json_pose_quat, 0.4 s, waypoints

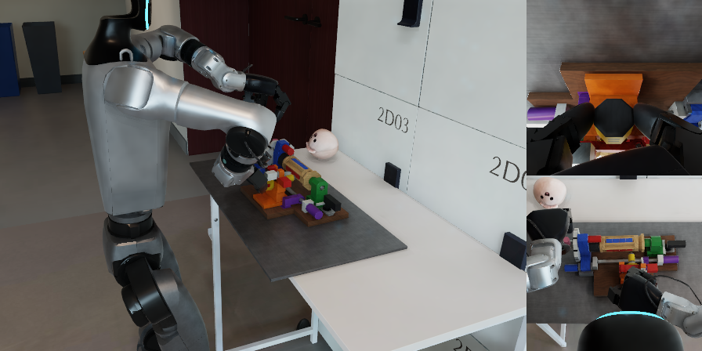R 263 -8 64, 59 5 -81, -7 100 1, 32, tips -16 65 127, -17 106 125, -50 44 59. L 347 146 156, 14 -16 -98, 98 -10 16, 26, tips 9 66 123, 11 99 129, 46 41 54. Camera -90 -920 514, 34 85 -40, 93 -37 1
{"right": {"position": [0.263, -0.008, 0.064], "rotation": [0.310, -0.031, 0.950, 0.016], "gripper": 0.032, "thumb": [-0.016, 0.065, 0.127], "index": [-0.017, 0.106, 0.125], "middle": [-0.050, 0.044, 0.059]}, "left": {"position": [0.347, 0.146, 0.156], "rotation": [0.106, 0.742, 0.662, -0.002], "gripper": 0.026, "thumb": [0.009, 0.066, 0.123], "index": [0.011, 0.099, 0.129], "middle": [0.046, 0.041, 0.054]}}

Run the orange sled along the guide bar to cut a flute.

{"right": {"position": [0.263, -0.007, 0.064], "gripper": 0.000, "middle": [-0.050, 0.044, 0.058]}, "left": {"position": [0.372, 0.096, 0.125], "rotation": [0.143, 0.687, 0.711, -0.040], "gripper": 0.046, "thumb": [0.011, 0.059, 0.125], "index": [0.012, 0.106, 0.131]}}
